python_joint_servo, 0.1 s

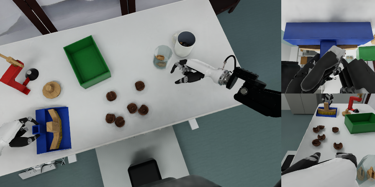R joints 38 -58 19 90 -57 -3 13, 403 -205 134, -7 88 -47, 100 7 -1, 37, tips -18 136 187, -13 184 188, -25 143 149, -46 147 143, -68 151 138. L joints -77 65 47 -81 49 22 -31, 356 350 70, -7 -76 -65, 100 -9 0, 33, tips 44 115 189, 44 186 194, 49 130 148, 69 135 140, 89 138 129. Camera 191 -17 810, 26 -7 -96, -26 -96 0
right.servo_j([0.665, -1.010, 0.326, 1.570, -0.996, -0.046, 0.230])
right.gripper.move(0.037)
right.move_thumb(-0.018, 0.136, 0.187)
right.move_index(-0.013, 0.184, 0.188)
right.move_middle(-0.025, 0.143, 0.149)
right.move_ring(-0.046, 0.147, 0.143)
right.move_little(-0.068, 0.151, 0.138)
left.servo_j([-1.341, 1.132, 0.827, -1.414, 0.862, 0.385, -0.540])
left.gripper.move(0.033)
left.move_thumb(0.044, 0.115, 0.189)
left.move_index(0.044, 0.186, 0.194)
left.move_middle(0.049, 0.130, 0.148)
left.move_ring(0.069, 0.135, 0.140)
left.move_little(0.089, 0.138, 0.129)

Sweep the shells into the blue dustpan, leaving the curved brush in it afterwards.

right.servo_j([0.687, -0.914, 0.317, 1.686, -0.994, -0.125, 0.047])
right.gripper.move(0.044)
right.move_thumb(-0.018, 0.135, 0.187)
left.servo_j([-1.380, 1.135, 0.835, -1.555, 0.886, 0.449, -0.400])
left.gripper.move(0.012)
